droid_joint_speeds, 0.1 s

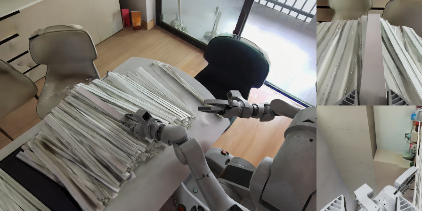R joints -92 -8 11 -105 67 -42 59, 317 -63 230, 67 70 26, 27 10 -96, 58. L joints 68 12 10 -130 -23 44 31, 565 212 169, 88 10 -46, 11 -99 1, 32. Camera 114 473 1005, 38 -42 -82, -74 -67 0

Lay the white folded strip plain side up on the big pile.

[0.00, 0.00, 0.00, 0.00, 0.00, 0.00, 0.00, 0.50, 0.02, -0.03, -0.02, -0.01, -0.05, 0.00, -0.02, 1.00]
